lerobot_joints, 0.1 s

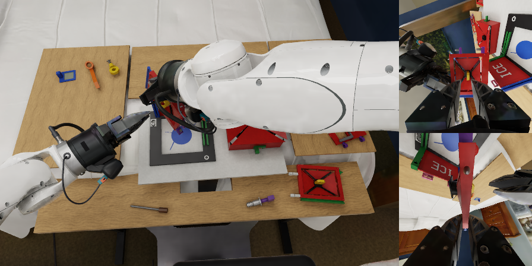R joints 58 -76 -41 -112 -18 -8 20, 439 115 297, 56 48 -67, -59 80 8, 10. L joints -86 -20 121 -128 30 -4 41, 378 151 247, 59 -81 -6, 22 23 -95, 20. Camera 89 34 735, 44 -2 -90, -4 -100 0
{"right_j1.pos": 58.2, "right_j2.pos": -76.4, "right_j3.pos": -40.9, "right_j4.pos": -112.3, "right_j5.pos": -18.4, "right_j6.pos": -8.0, "right_j7.pos": 20.3, "right_grip.pos": 12, "left_j1.pos": -86.0, "left_j2.pos": -20.0, "left_j3.pos": 120.8, "left_j4.pos": -128.2, "left_j5.pos": 29.9, "left_j6.pos": -4.3, "left_j7.pos": 41.0, "left_grip.pos": 25}

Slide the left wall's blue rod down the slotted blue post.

{"right_j1.pos": 58.2, "right_j2.pos": -76.4, "right_j3.pos": -40.9, "right_j4.pos": -112.3, "right_j5.pos": -18.4, "right_j6.pos": -8.0, "right_j7.pos": 20.3, "right_grip.pos": 0, "left_j1.pos": -85.9, "left_j2.pos": -20.0, "left_j3.pos": 120.9, "left_j4.pos": -127.8, "left_j5.pos": 29.7, "left_j6.pos": -4.3, "left_j7.pos": 40.8, "left_grip.pos": 25}
